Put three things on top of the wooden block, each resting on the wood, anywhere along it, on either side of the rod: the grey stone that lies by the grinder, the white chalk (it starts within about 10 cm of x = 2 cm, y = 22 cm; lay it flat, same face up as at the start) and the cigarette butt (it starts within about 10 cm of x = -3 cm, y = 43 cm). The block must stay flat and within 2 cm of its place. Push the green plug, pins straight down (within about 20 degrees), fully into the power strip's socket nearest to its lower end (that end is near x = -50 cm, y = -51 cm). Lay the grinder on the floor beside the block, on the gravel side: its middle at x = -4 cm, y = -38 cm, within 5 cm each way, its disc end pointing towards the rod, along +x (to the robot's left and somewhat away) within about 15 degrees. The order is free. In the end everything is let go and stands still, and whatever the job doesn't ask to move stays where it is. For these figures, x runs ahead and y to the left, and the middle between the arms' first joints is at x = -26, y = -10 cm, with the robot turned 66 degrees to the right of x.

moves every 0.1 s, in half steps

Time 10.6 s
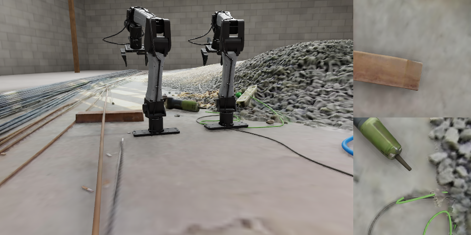C513 R551504599487589544597502524098 L449503576491589545597497526098

R516512514502500493460 L490510480500492500460
R531526531507500488460 L478518458502486499460
R545536543509502481460 L471526440504480499466
R554536551512500478473 L469520434506480500486
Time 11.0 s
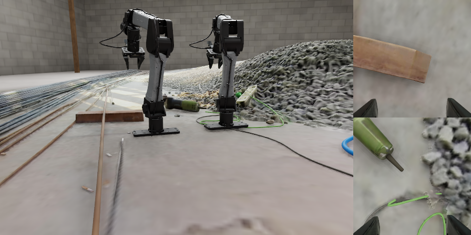C513 R555509602491589544597498523043 L445507569488590542594496535049

R555528557516500475482 L473516441509482502493
R557528561516500475495 L474518445509482502500
R555530562515500473500 L473522447509482502500
R557532563515500473500 L473522447509482502500
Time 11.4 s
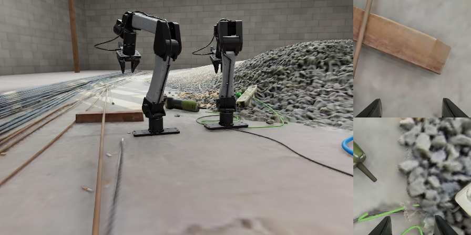C513 R562515609501588548596486523032 L440512558482589541588496548046

R559530562515500473500 L473520447509480502500
R561528562515502473500 L473520447509480504500
R561526562515502471500 L473522447509482504500
R559526562513502471500 L473522447509482504500
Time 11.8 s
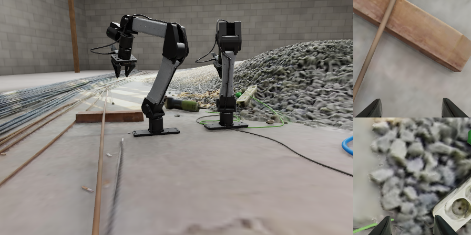C513 R570522617511585551594475521032 L435516547475588540579495561046

R561526562513502471500 L471520450509482504500
R561528562513504471500 L472520452510482506500
R562528559511504472500 L474522451510482506500
R562526559511504472500 L473522449508480506500
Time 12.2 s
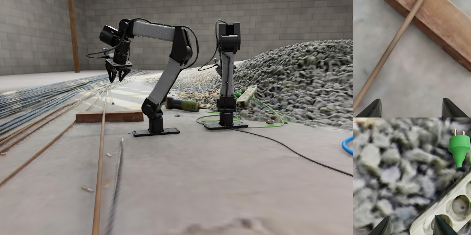C513 R578529624521582553591463520032 L430521537468587537568494573046

R562526559511506472500 L473520449508480508500
R562526559510506470500 L473520449508480508500
R562526557508506471500 L477520448508480508500
R564526557508506471500 L479520448507482509500
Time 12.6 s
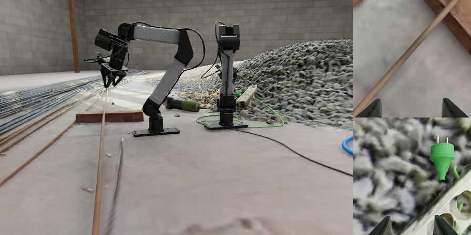C513 R586535632532578554586452518032 L426526526461586532555493583046

R565526554508508471500 L483520447507482510500
R563528555507508473500 L484520444507480510500
R560532552508508475500 L486520444505480511500
R557536548506508478500 L489520445506480513500
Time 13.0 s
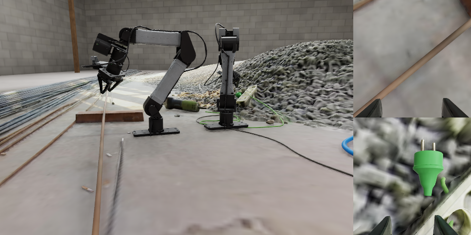C513 R593542639541574554581443516032 L424530514455585526540493591046

R549534542507506481500 L493520444506480513500
R541532534506506486500 L496520443504480513500
R529518523507504490500 L499518444504480513500
R521504515506504492500 L501518446504482513500
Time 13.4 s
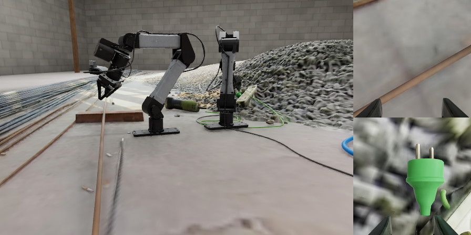C513 R598548644545571554578439514032 L424535503449584519524493597046

R515496508505502495500 L505518445502482514500
R512496507503502495500 L507518444501480512500
R512498505503502495500 L512520445499480513500
R511498503 L514520446500480515500
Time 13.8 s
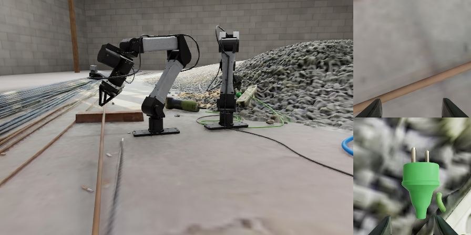C513 R598547644546569555577438513032 L427540491444582510508493599046

R509500502 L518520445498480515500
R506504500 L518518447498480515500
R504506499 L521516448496480516500
R501506498 L523518448496480514500
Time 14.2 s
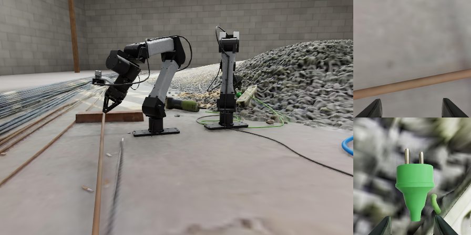C513 R599547645548568555576437512032 L432544481440580500491494599046

L525518447496480514500
L523518448496480514500
L525520447496480514500
L525522447496480514500
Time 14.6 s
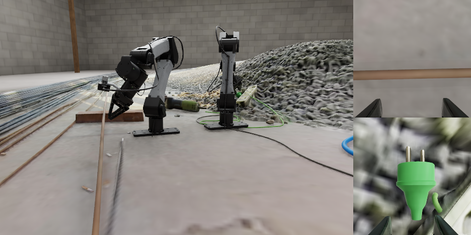C513 R599548644548568555576437512032 L438549471439578488475495597046

L524522445493480512500
L524520444493480512500
L524520444491482513500
L525518441491482513500
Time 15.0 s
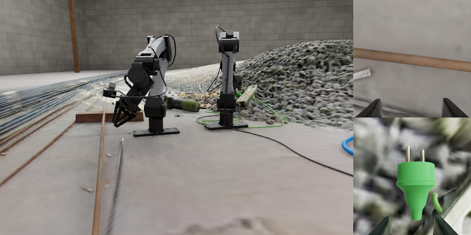C513 R599548644548568555576437512032 L444554462440577478461496592046

L524520439489482511500
L523518440489482511500
L513510457491488511500
L506512463491490511500
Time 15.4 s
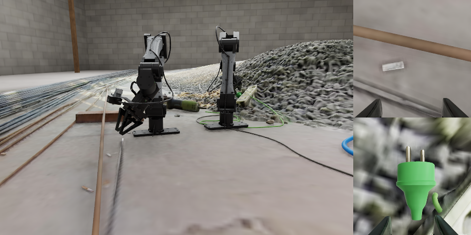C513 R599548644548568555576437512032 L449558455441575470452498588046

L502514468493492510500
L502518470494492510500
L501514475496492509500
L498510478496494507500
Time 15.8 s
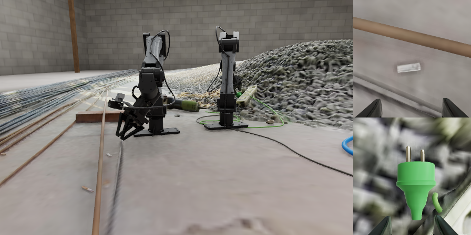C513 R599548644548568555576437512032 L450561450442573465448500585046

L494510485496496507500
L493512490498498507500
L493514491500498506500
L493514491500498506500
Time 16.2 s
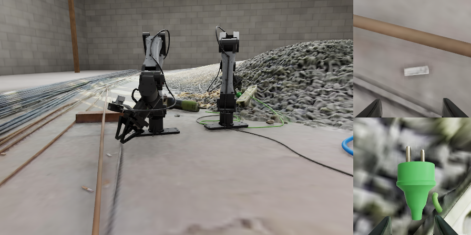C513 R599548644548568555576437512032 L450563448442572463447500585046

L492514492500498506500
L493508496
L493502498
L496500499
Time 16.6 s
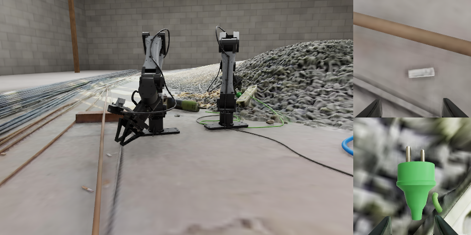C513 R599548644548568555576437512032 L450565446442572462446501584046

L495500504
L495502504
L495502505
L495500505
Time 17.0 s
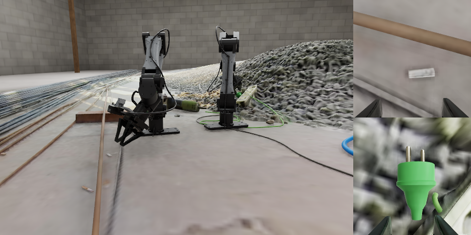C513 R599548644548568555576437512032 L450565447442571462445500584046

L495498504
L496498501
hold
hold
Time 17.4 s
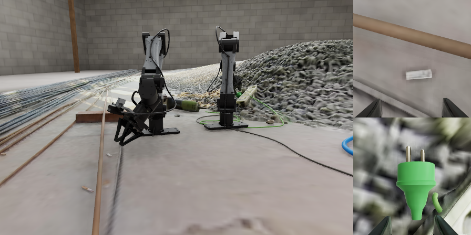C513 R599548644548568555576437512032 L450565447440571462445499584046

hold
hold
R512510507 L482516495
R527524515 L462530492500504500500
R531530520 L457540487
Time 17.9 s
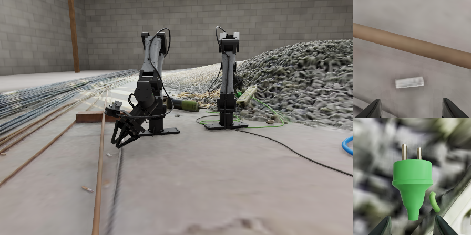C513 R602549644548569554577437512032 L445568448438571466448496586046

R526532526 L466538476
R514520529 L483522467493494496500
R509506533506496498500 L491510469491492496500
R509496533508498498500 L497506474491492496500
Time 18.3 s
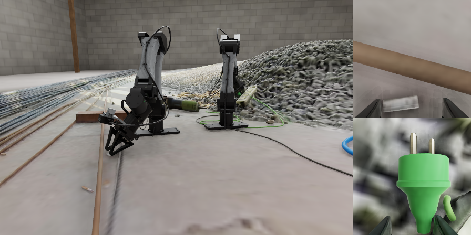C513 R604555645548570553577438513032 L441572446438571466449496586046

R511494530508498498500 L498508480493494496500
R509492526506498500500 L498514484495496495500
R508492523 L498516486496496495500
R508492521 L501512487496496495500
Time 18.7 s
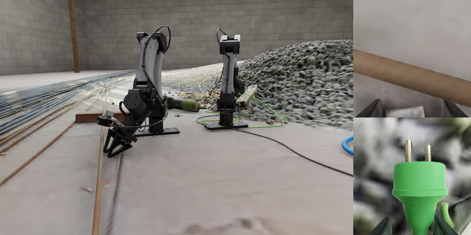C513 R604555647548570554577438513032 L440574444438570465448497585046

R505494519 L503506489496496495500
R505494517 L505506495498496494500
R505494517 L505506496
R504496513 L505506496499498496495
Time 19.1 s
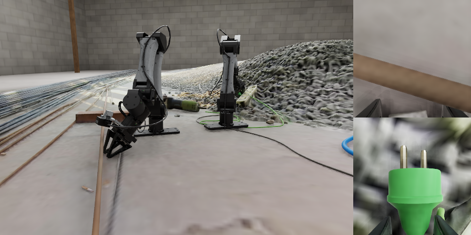C513 R605554648548569554577437512032 L440574443438570464448498585045

R501496510 L506506498499498496495
R500498506 L506506498499498496491
L504506501501498496491
L504506501501498498493
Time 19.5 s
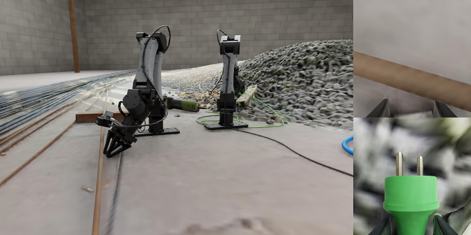C513 R605554649548569555577437512032 L440574443439570462447500585034

L501506504
L503506503
L503506503
L504506505
R500500500500500500495 L501506504
R500500500500500500495 L503506503
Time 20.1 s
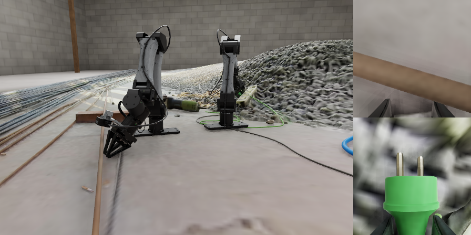C513 R605554649548569555577437512029 L440574443439570462447500585032

L503506503
L503504503
L503504503
L503504503
L502504506502500499495
L502504506502500499495
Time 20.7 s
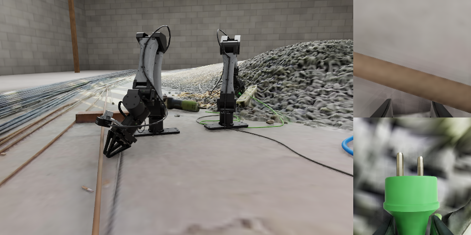C513 R605554649548569555577437512028 L440574442439570462447500585029

L502504506502500499495
L502504506
L502504506
L502504506
R500500500500500500495 L502504506504500499495
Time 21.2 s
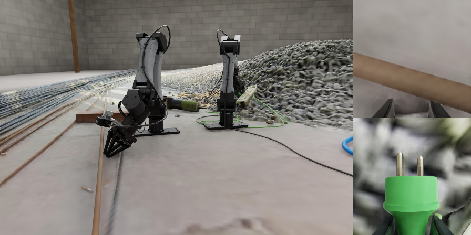C513 R605554649548569555577437512027 L440574443439570462447500585027

R500500500500500500495 L500504506504500499506
R500500500500500500495 L500504506
R500500500500500500506 L501504504
L501502504
R500486500 L510488506
R500474500 L521472507
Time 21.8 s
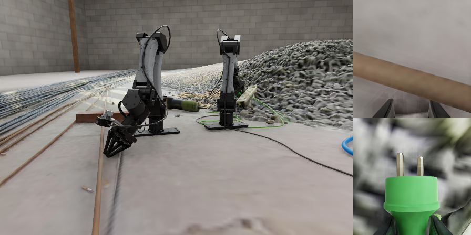C513 R605554649548569555577437512027 L440574443439570462447500585027

R499450498 L535446513
R499430496 L546420508
R498434492 L528406496490506503500
R497442488 L504408486487508506500
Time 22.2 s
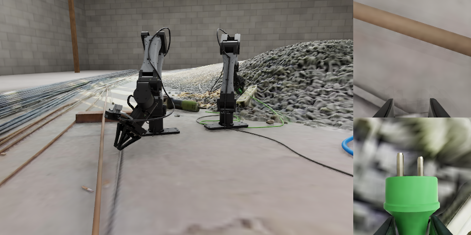C513 R606548651547569555577437512027 L449569447444575465443496582027

R495454483 L488420487486512508500
R496458485 L485428483486510508500
R496458487 L485428477482508509500
R497452490 L485426469478506510500
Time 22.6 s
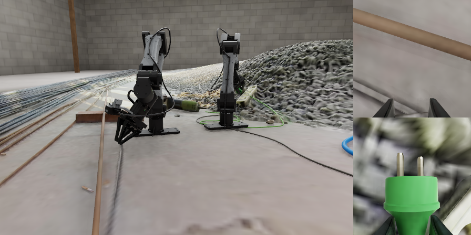C513 R605547650547570553577438514027 L449565449444577469445493583027

R497452490 L485428467476506511500
R498450492506500498500 L486428464476506511500
R498450492506500498500 L486426464476506511500
R498452492506500498500 L485428463474506511500
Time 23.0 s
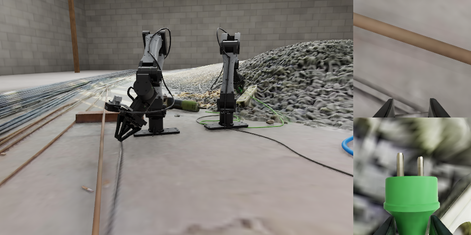C513 R605546650547571553577438514027 L449562449444577470445492583027

R497454490506500498500 L485434463474506509500
R497458490506500498500 L486440464474506509500
R498458492506500498500 L485440463474506509500
R498458492506500498500 L485440461472506510500
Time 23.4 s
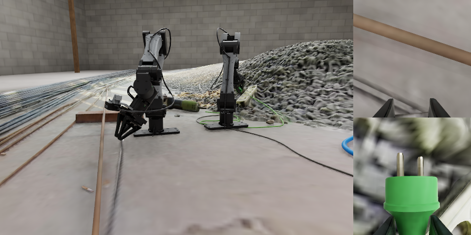C513 R605545650547571553577438514027 L449561450444577470445492583027

R498458492508500498500 L484440459472506510500
R498462494508500498500 L486448464476506509500
R499476496 L491466474481504507500
L494484487491502505500
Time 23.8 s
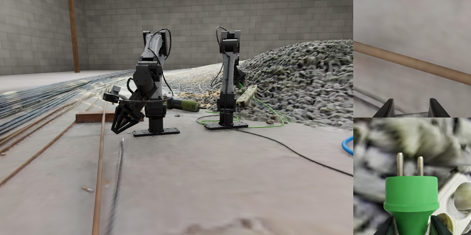C513 R605539649548568556577437511027 L447555446441572465447498585027

R499512498 L498494494
R499512498
R499512498
R499512498
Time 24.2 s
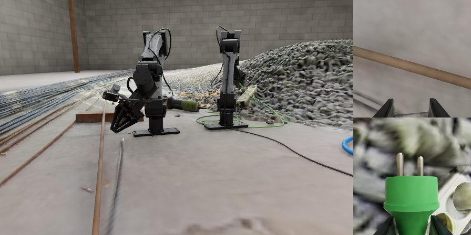C513 R605539649548568556577437511027 L447554445439571463447499585027

R499512498
R499512498
R499512498
R499512498
R499512498
R498508484483500492500 L490502524499508498500
R498504471470498483500 L479502545499516498500
R499498459458498475500 L469504569501524498500
R500486456454496469500 L464514587508528498500
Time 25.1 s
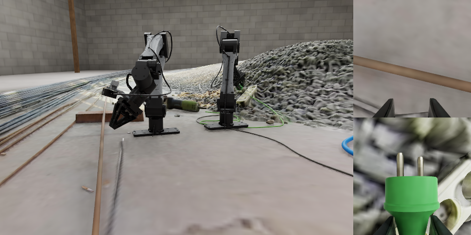C513 R605540645551572548573435521027 L445551449438569464453504588027

R502478456452496468500 L464520593512530499500
R505482451450496468500 L464522595514532498500
R508484448447496467500 L466522595512532497500
R508490446445494466500 L467520597512534497500
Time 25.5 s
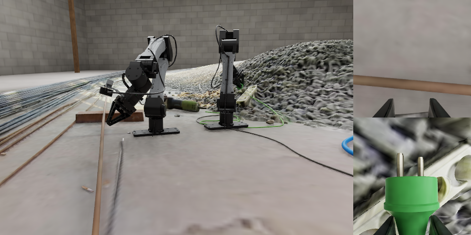C513 R604537640558573536564431536027 L439551458434570472465504594027

R506492446443492466500 L469520596512534497500
R506490446445492468500 L468520594513534496500
R506486446445492468500 L470522594513534496500
R506482446445490466500 L470522594513534494500
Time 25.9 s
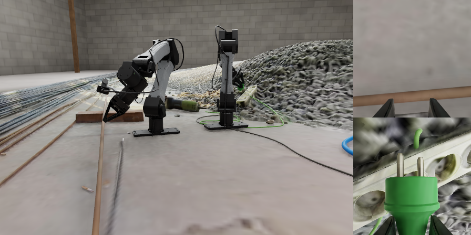C513 R604536633566572522552435555027 L433551470430570485483504598027

R506480448445490466500 L474520592511534495500
R506480448445488466500 L476520592511532495500
R507480450445488466500 L479520589510530493500
R507478450442488464500 L481522586512530492500
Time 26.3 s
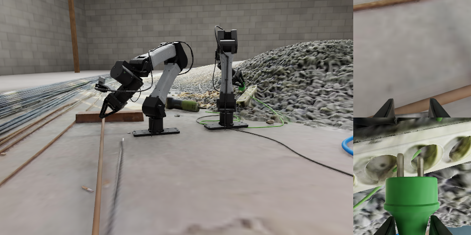C513 R604534627574566511539443572027 L427550484428569500504505600027

R506478448442488464500 L486522583512528490500
R506480448440488465500 L489524580509528489500
R506480446440486465500 L494522581507526490500
R507482444438486465500 L497522580507526488500
